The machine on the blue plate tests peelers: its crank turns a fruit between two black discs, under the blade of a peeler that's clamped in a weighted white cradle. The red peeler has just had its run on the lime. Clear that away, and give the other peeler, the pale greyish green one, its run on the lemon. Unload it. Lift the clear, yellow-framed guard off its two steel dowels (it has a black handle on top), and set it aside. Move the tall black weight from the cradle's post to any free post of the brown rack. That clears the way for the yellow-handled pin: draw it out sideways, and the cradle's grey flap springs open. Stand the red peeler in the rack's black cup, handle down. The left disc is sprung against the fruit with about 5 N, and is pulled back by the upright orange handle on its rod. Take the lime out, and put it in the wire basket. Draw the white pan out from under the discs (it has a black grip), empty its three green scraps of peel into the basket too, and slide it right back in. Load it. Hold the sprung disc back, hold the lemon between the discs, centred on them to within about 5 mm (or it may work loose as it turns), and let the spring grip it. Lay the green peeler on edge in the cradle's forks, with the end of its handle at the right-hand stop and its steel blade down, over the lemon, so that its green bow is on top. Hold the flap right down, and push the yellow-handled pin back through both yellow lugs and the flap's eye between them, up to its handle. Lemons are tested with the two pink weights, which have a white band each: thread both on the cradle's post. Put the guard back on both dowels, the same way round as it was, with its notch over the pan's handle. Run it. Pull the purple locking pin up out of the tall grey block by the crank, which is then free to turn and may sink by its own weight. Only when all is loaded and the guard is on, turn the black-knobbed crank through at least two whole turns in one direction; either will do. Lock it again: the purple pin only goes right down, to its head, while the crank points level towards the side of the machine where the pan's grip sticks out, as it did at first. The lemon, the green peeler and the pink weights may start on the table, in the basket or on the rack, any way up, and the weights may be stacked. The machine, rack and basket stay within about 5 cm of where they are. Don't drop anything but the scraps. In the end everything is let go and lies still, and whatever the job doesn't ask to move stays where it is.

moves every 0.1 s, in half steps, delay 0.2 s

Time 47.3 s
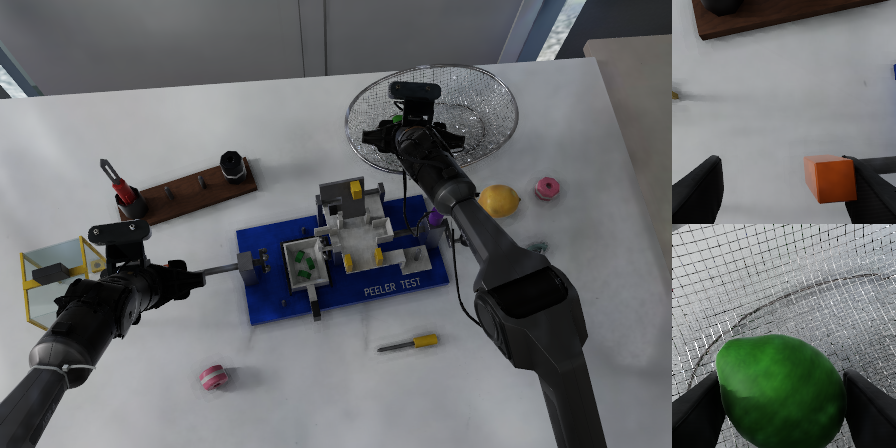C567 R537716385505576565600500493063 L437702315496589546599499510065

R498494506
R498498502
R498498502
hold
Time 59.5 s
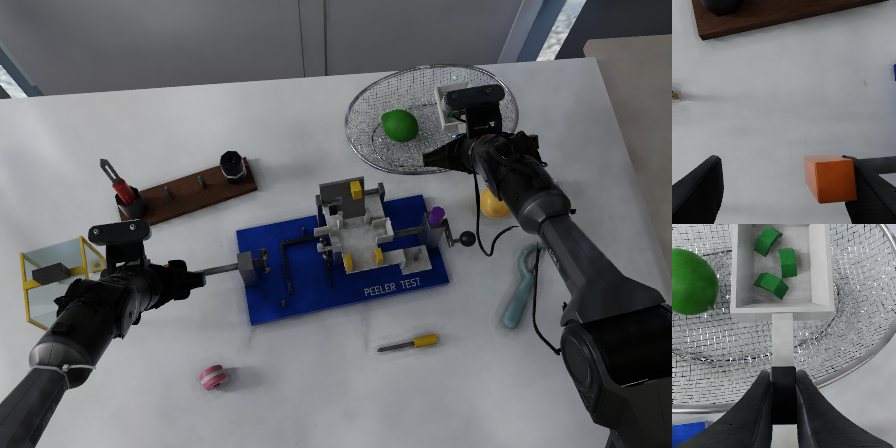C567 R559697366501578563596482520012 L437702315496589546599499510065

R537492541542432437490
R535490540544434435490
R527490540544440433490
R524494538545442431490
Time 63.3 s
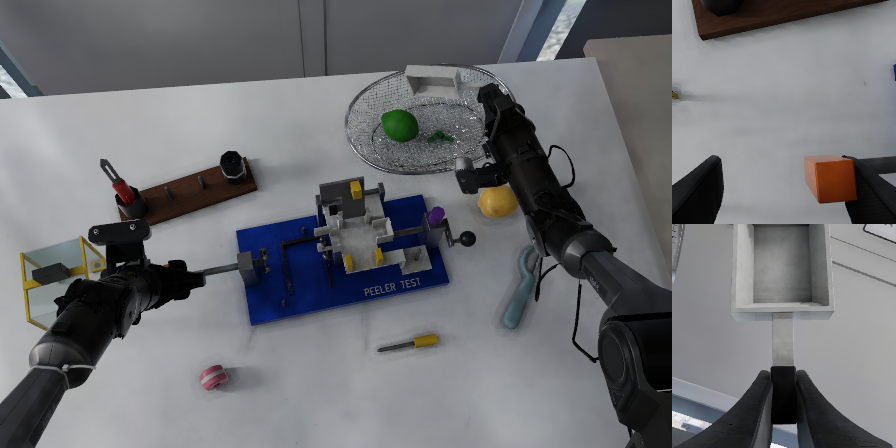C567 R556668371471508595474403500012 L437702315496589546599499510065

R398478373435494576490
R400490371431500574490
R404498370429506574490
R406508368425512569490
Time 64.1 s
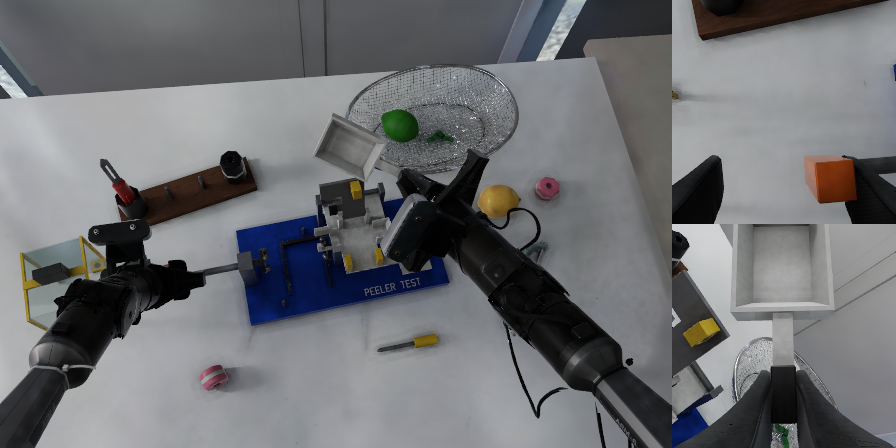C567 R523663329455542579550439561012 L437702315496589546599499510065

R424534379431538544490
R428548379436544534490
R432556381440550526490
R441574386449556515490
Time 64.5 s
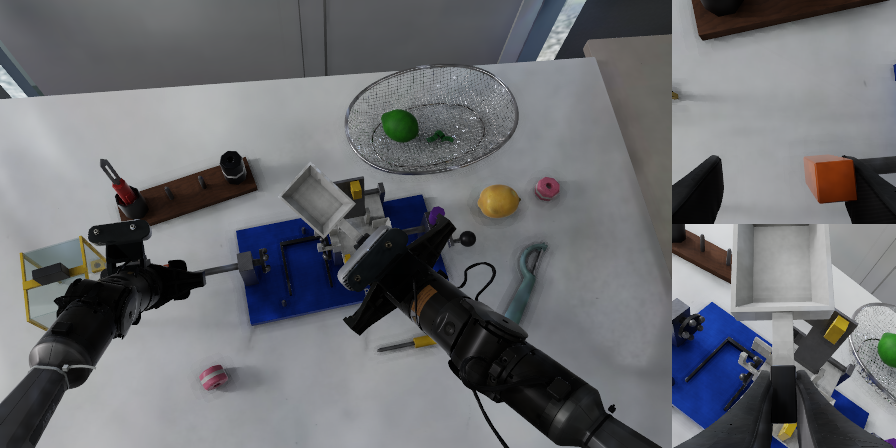C567 R510670308456560567573481565012 L437702315496589546599499510065

R449590392456560505490
R468612412469558490490
R481626429479556481490
R501634456490544471490
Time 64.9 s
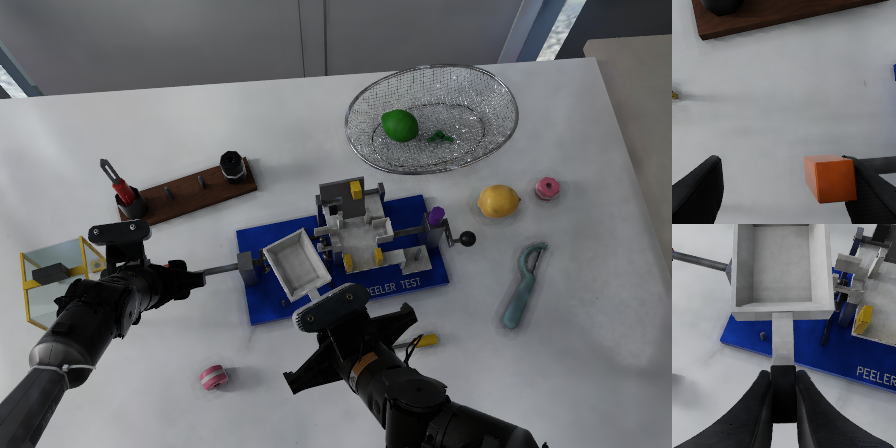C567 R499685287471576558591503542012 L437702315496589546599499510065

R518636477496534466490
R522610499502520470490
R519586511505512478490
R509552517507504488490
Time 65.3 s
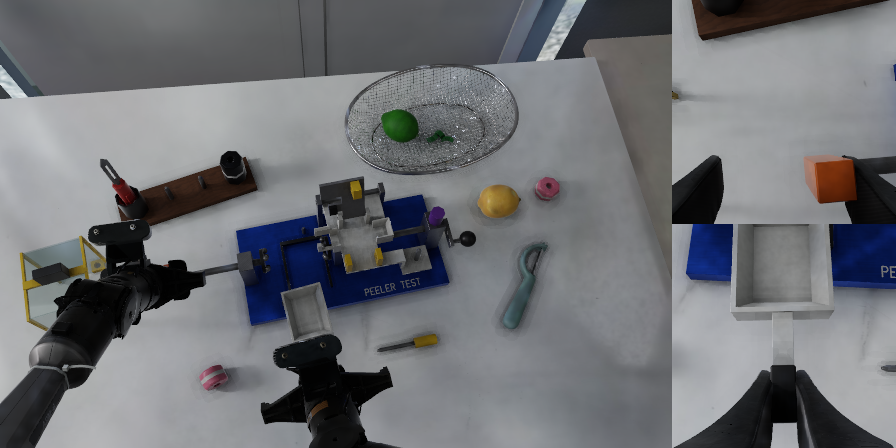C567 R499708280494583556597492523012 L437702315496589546599499510065

R501536518507500492490
R503518514506498494490
R507508512507500492490
R509500511507500492490
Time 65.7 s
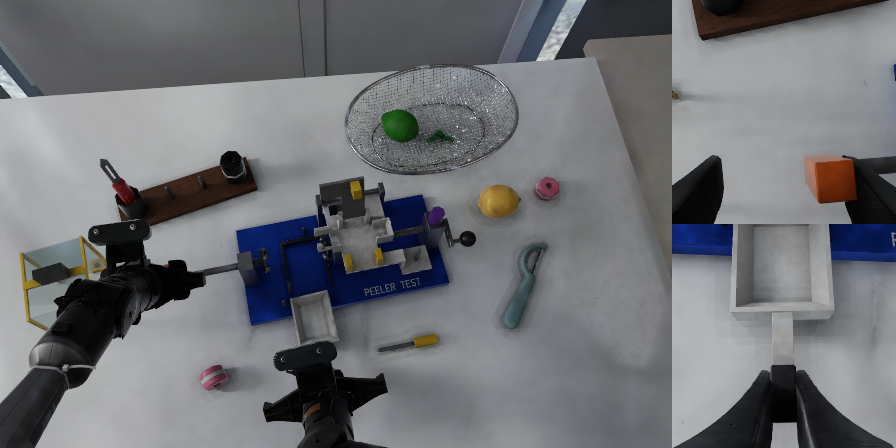C567 R499716281497583556597490521012 L437702315496589546599499510065

R511498509507500492490
R509498509507498492490
R511498509507498492490
R512498507505500492490
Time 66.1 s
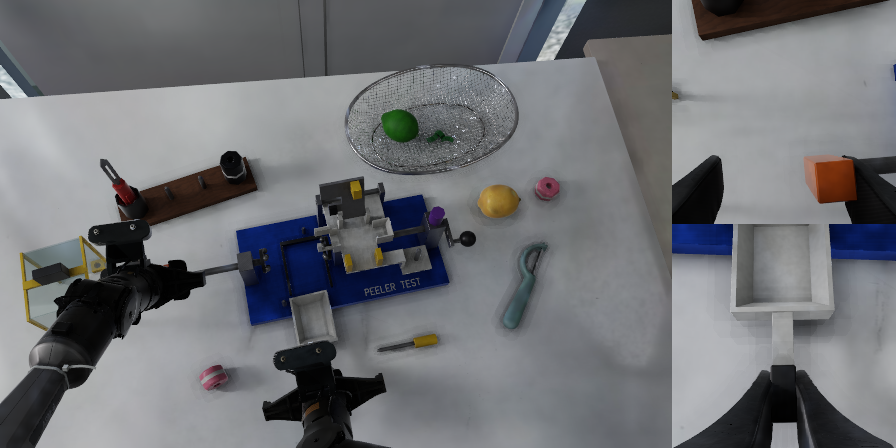C567 R498716282497582557597490520012 L437702315496589546599499510065

R510498505502500494490
R508500503
R504500500
hold
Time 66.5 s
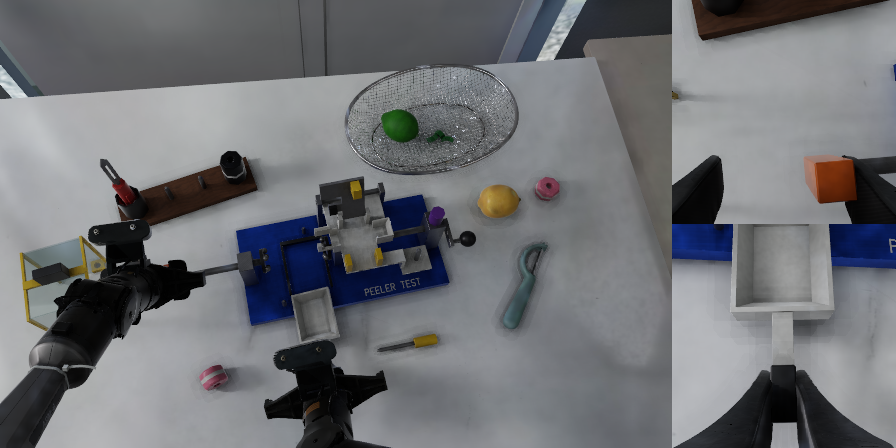C567 R499716283498581558597488520012 L437702315496589546599499510065

hold
R495498508
R489498515502500502490
R488498523
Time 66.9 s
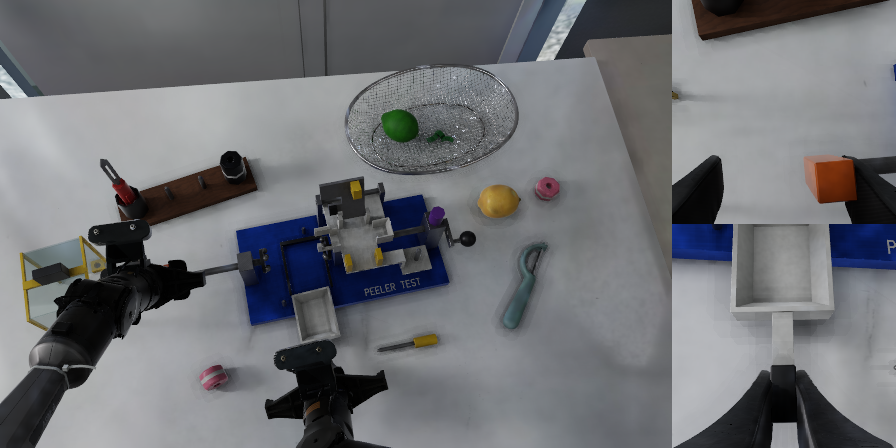C567 R500716283499581558597487521012 L437702315496589546599499510065

R484496527
R482496527
R478496525
R475496520
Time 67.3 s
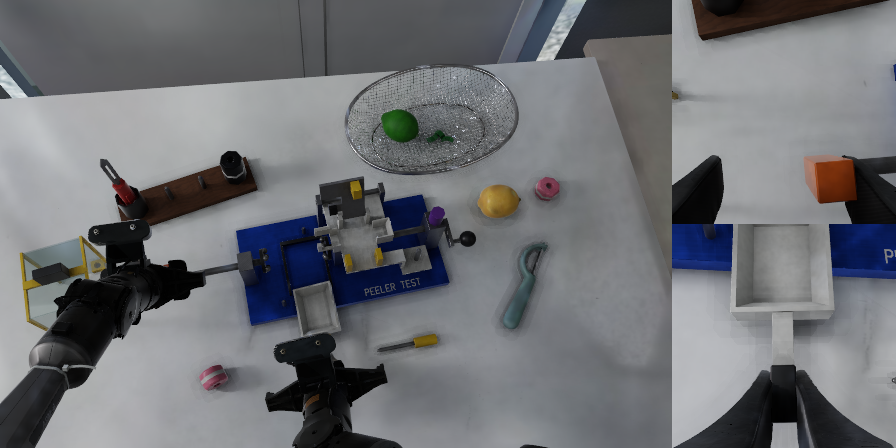C567 R500717286500581559597486519012 L437702315496589546599499510065

R471494518
R481502515
R491510511496498504490
R493510512495498512490
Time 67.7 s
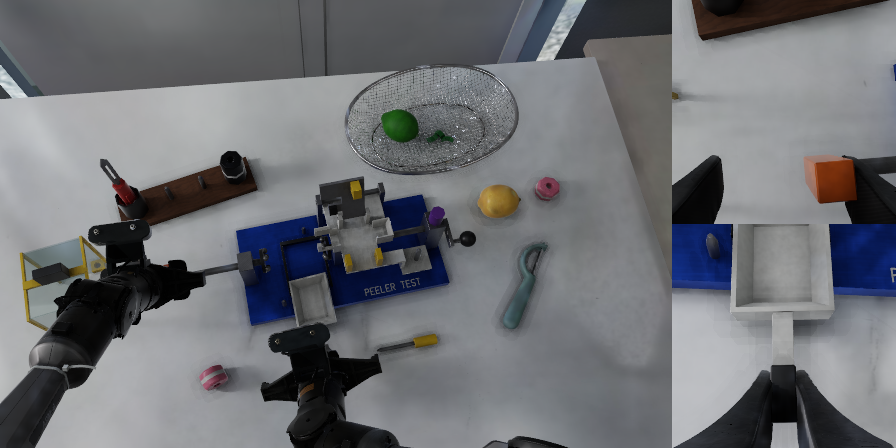C567 R498717289500580559597485520012 L437702315496589546599499510065

R493512514493498518490
R491510515493498522490
R491510513492498524490
R485502519495498520490
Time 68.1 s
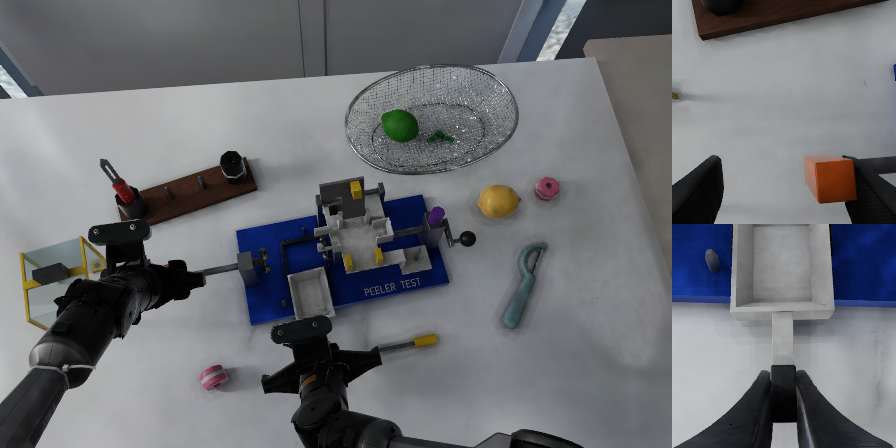C567 R498717292495581558598492520012 L437702315496589546599499510065

R478496525497498516490
R482494529497498510490
R484494533499498508490
R484494535500498506490
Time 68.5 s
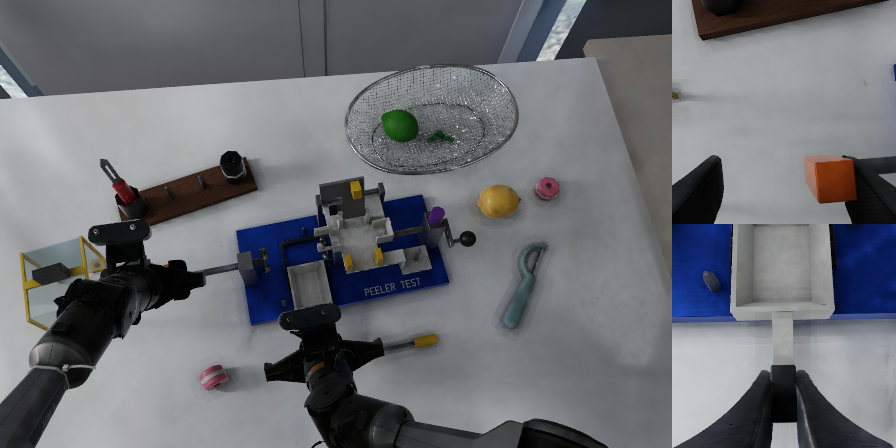C567 R497717295490582557598498520012 L437702315496589546599499510065

R482494535500498506490
R482492535500498506490
R482492535500498506490
R486496527
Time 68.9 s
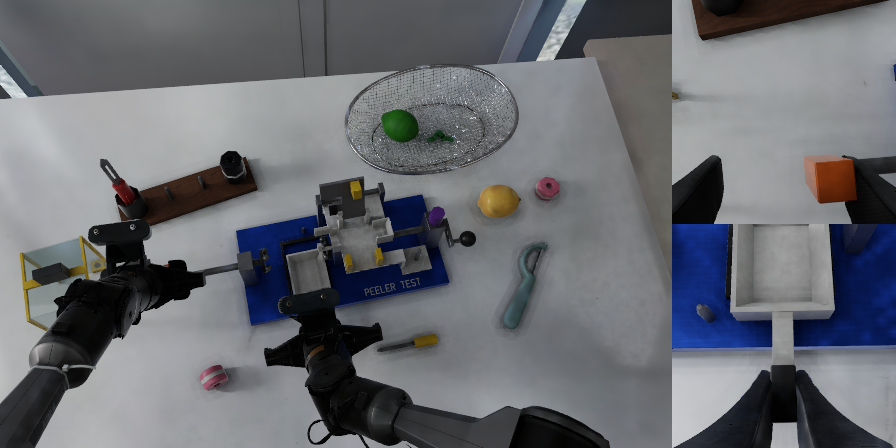C567 R497717301490581557598498521012 L437702315496589546599499510065

R491500521498500504490
R491500513
R491498509
R492498505
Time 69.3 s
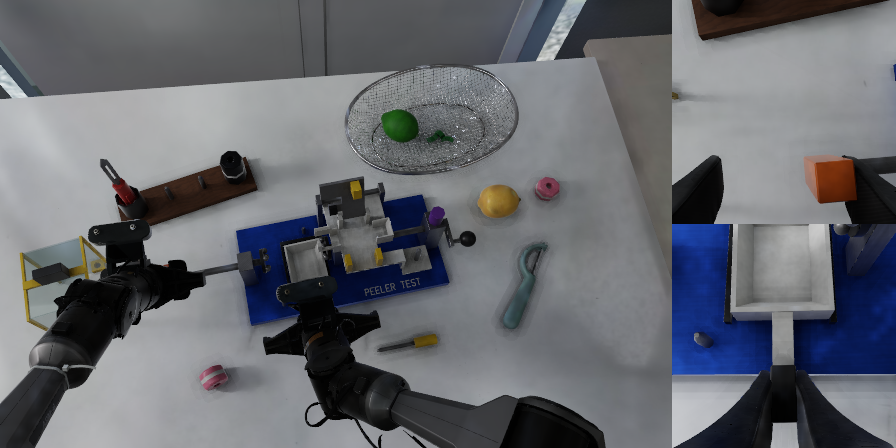C567 R496717304489581557598498522012 L437702315496589546599499510065

R494500504
R492500503
R492500503
R494500504
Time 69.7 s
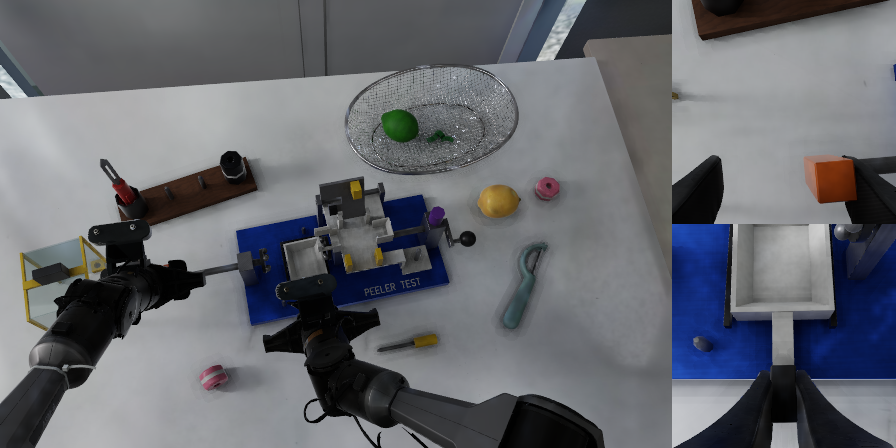C567 R496717305489581557598498522012 L437702315496589546599499510065

R494498500
R494500500
R496500500
R496498500
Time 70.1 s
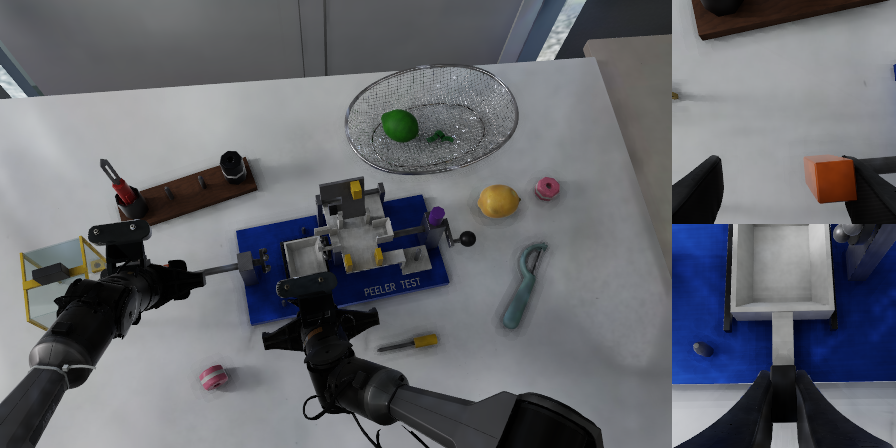C567 R496717305489582557598499520012 L437702315496589546599499510065

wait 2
R498500500500500500540
R498500500500500500540
R500500500500500500540
R500500498500500500540
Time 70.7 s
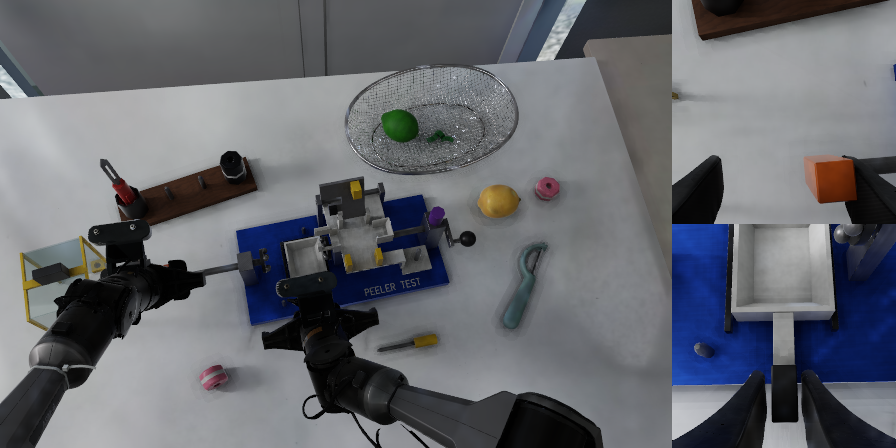C567 R495717305489582557598499520039 L437702315496589546599499510065

R500500498500500500526
R502500498500500500512
hold
hold
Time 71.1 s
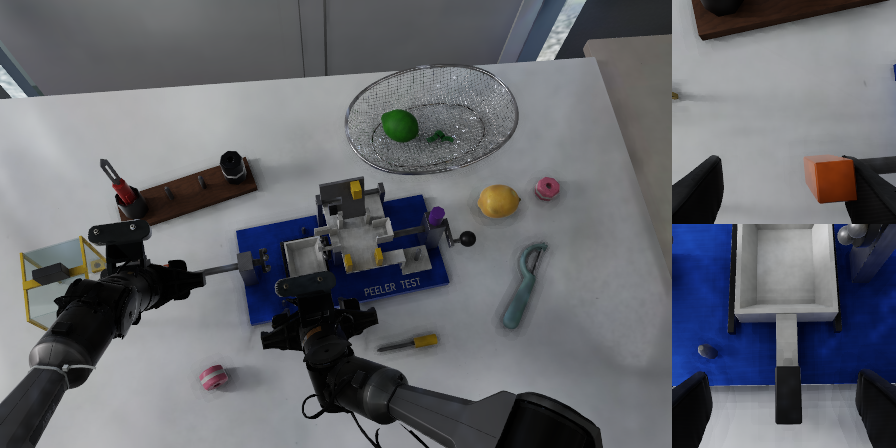C567 R495717305488582557598500520080 L437702315496589546599499510065

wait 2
R509486481498500498500
R514470463
R529442452498504500500
R543422451498510502500
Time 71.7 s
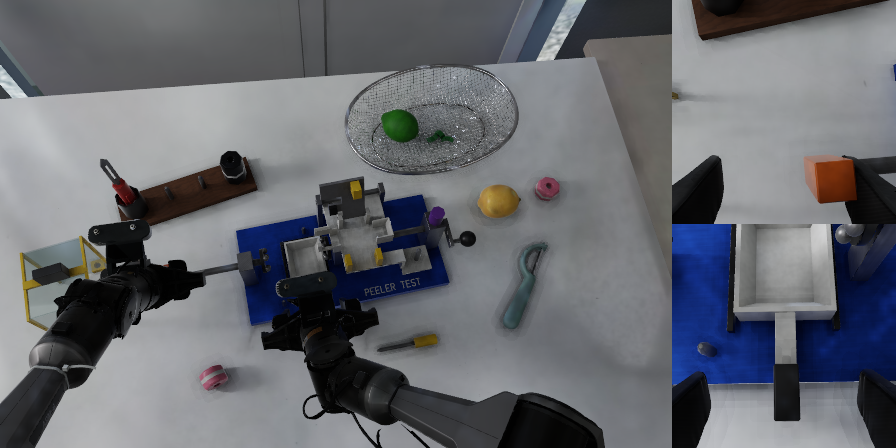C567 R496716304488582556598500520080 L437702315496589546599499510065

R582414479493530512500
R616412504491548521500
R638418531488566527500
R643422545488574531500
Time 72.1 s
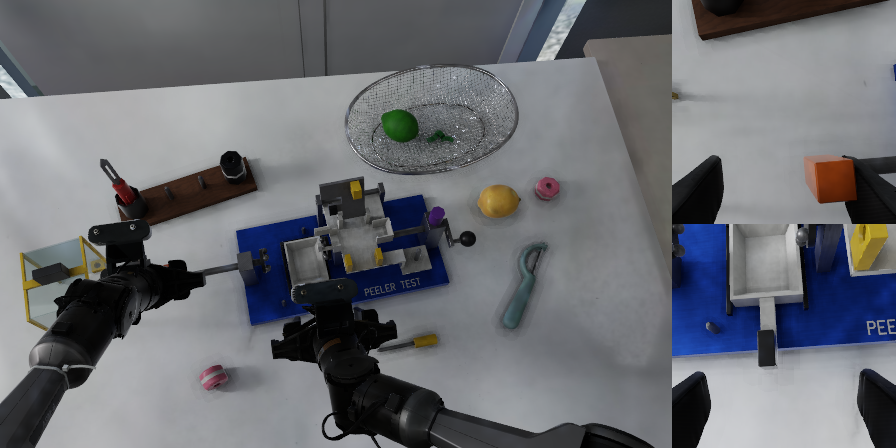C567 R505701299488582556599508509080 L437702315496589546599499510065

R637436555488578533500
R631448557486578533500
R626468562484578531500
R622476566484578531500
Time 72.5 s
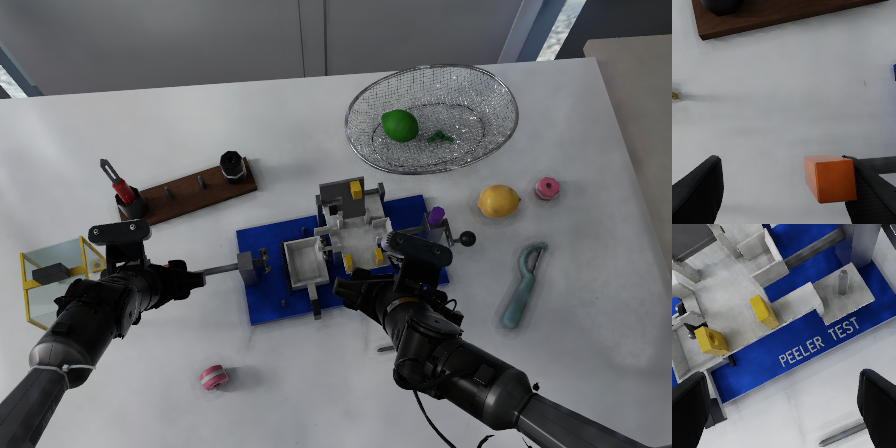C567 R527690309497584554591525466080 L437702315496589546599499510065

R617490574482578531500
R613502579482576531500
R610524589478576533500
R608536595478574533500
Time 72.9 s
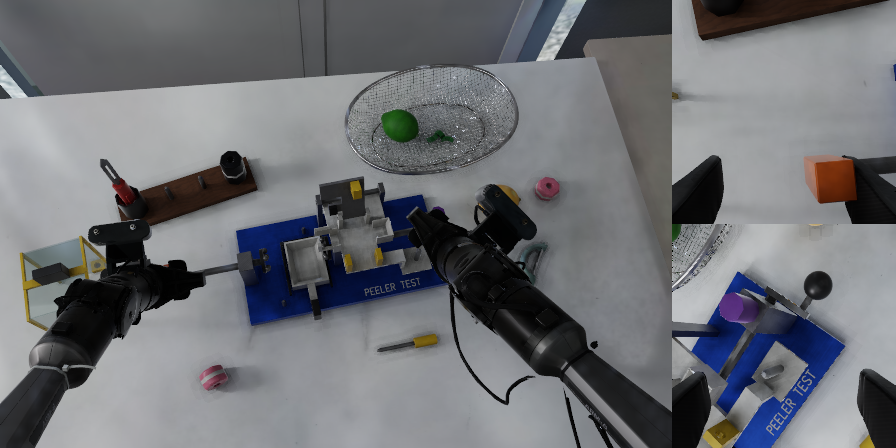C567 R547687321505589546561534429080 L437702315496589546599499510065

R600548599478568533500
R592554596480562533500
R569552581484546527500
R550546565488536523500
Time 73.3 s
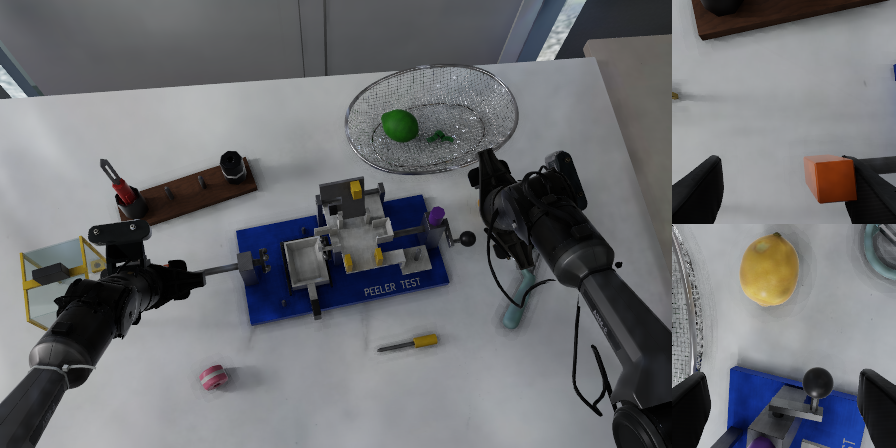C567 R564693339505594534522532408080 L437702315496589546599499510065

R529540542491524515500
R520534527491516511500
R509522513493510508500
R504510504496504506500
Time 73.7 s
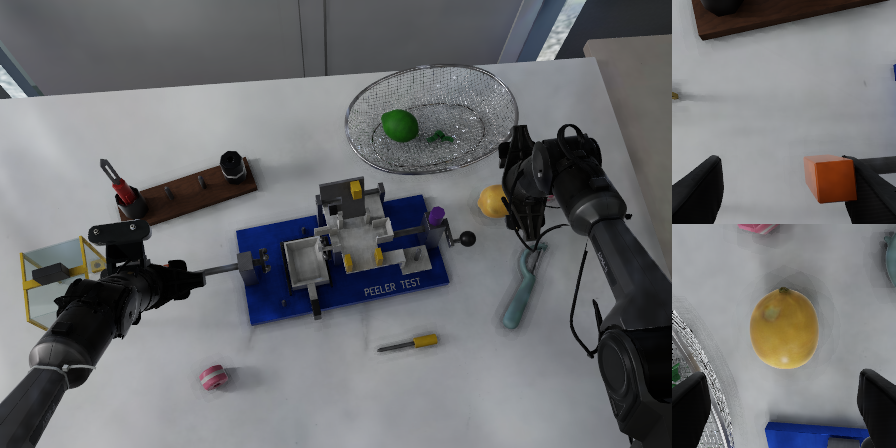C567 R571701348501596528504528404080 L437702315496589546599499510065

hold
hold
hold
hold
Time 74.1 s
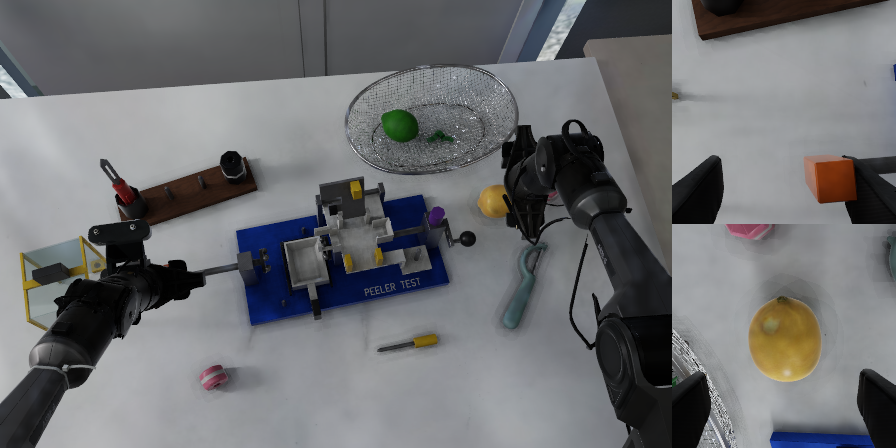C567 R572702348500596527501527404080 L437702315496589546599499510065

hold
hold
hold
hold
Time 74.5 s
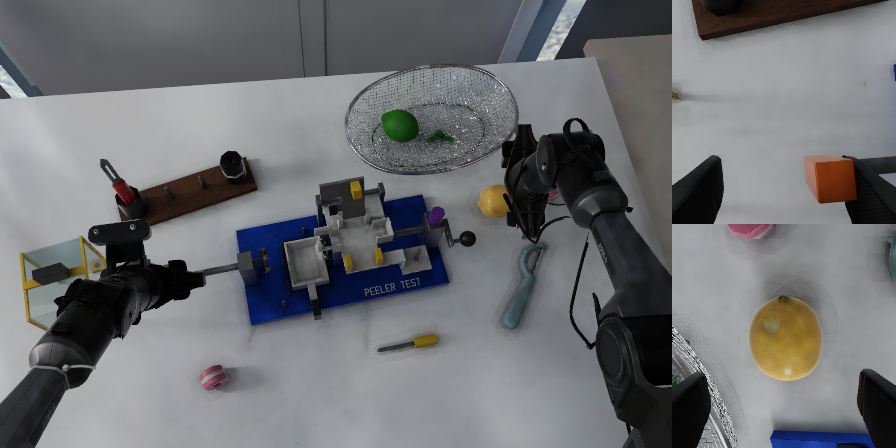C567 R572702348500596526501526404080 L437702315496589546599499510065

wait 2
R500520504498494500500
R499538508498488500500
R501558516500486498500
R500564526502486500500
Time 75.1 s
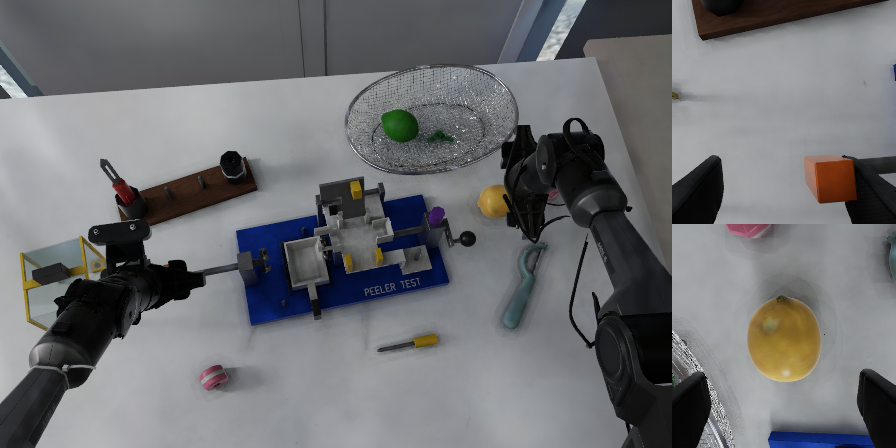C567 R572705348499597524504524403080 L437702315496589546599499510065

R500560526504492500500
R499554522504496500500
R499538520
R497532514
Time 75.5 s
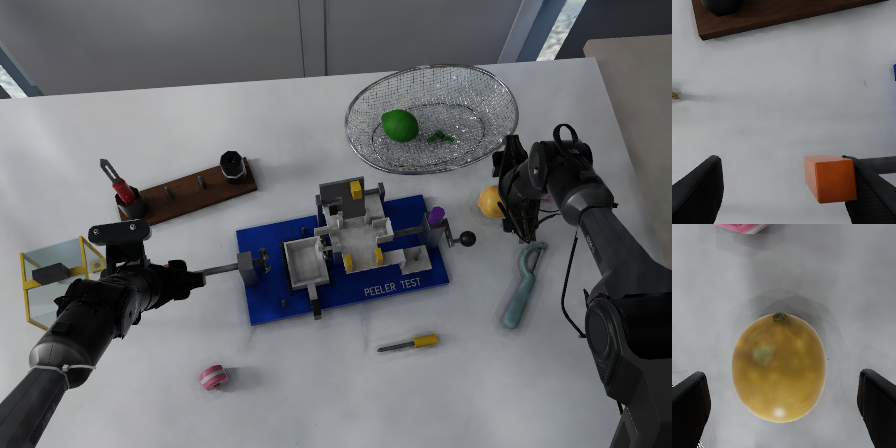C567 R572715351498597524509524403080 L437702315496589546599499510065

R497520510
R498510506
R498504502
hold
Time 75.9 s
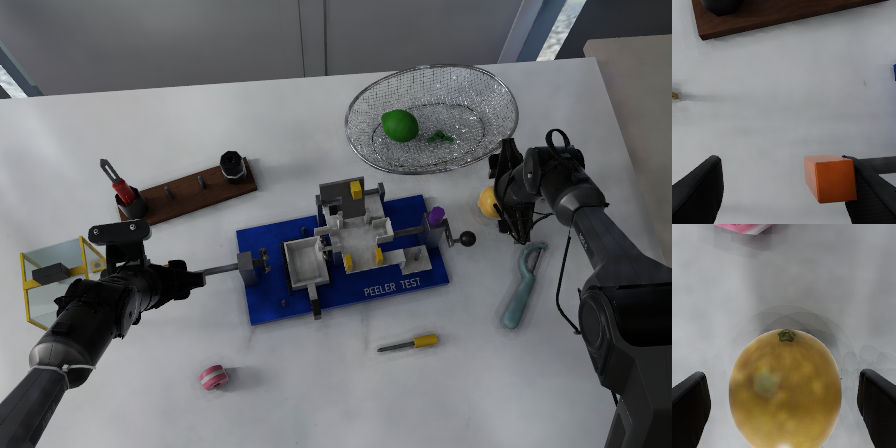C567 R572719352498597525509525404080 L437702315496589546599499510065

R498502502
R498502500
R498502498
R498502498
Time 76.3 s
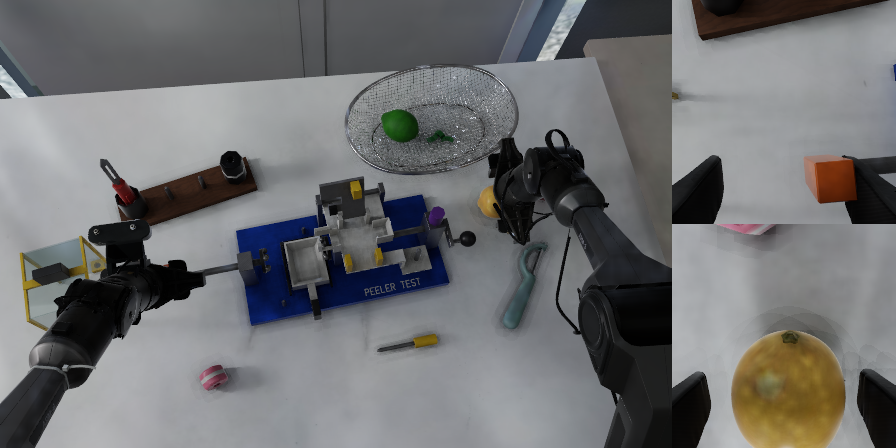C567 R572719353498597526509526404080 L437702315496589546599499510065

hold
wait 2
R498498500500498500495
R498498500500498500495
R498500500498500500490
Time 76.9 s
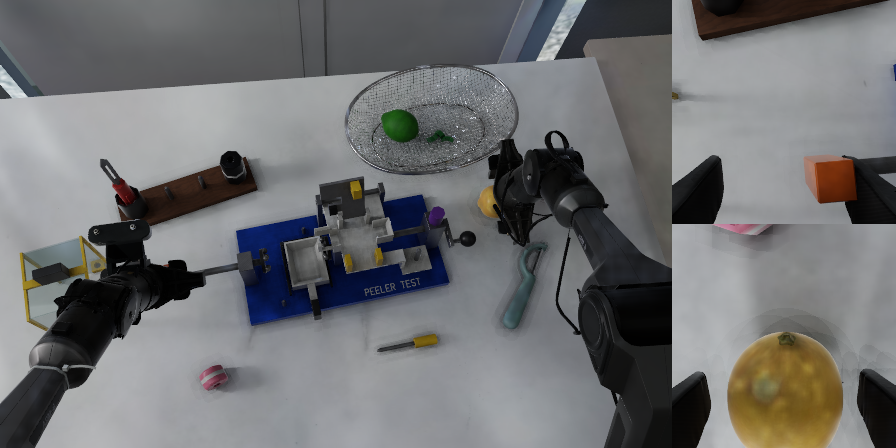C567 R572719353498597526509526404079 L437702315496589546599499510065

R498500500498500500490
R498500500500500500490
R500500500500500500490
R500500500500500500490
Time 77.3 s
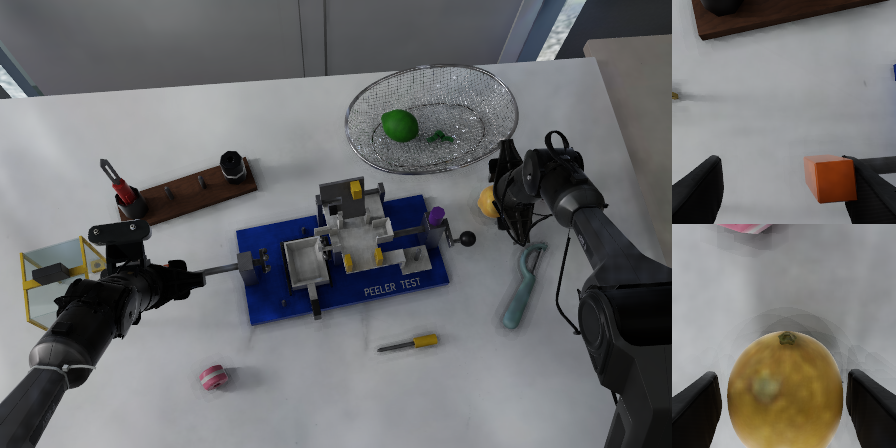C567 R572719353498597526510526404065 L437702315496589546599499510065

R500498500500500500490
R500500500500500500490
R500500500500500500490
R500500500500500500490
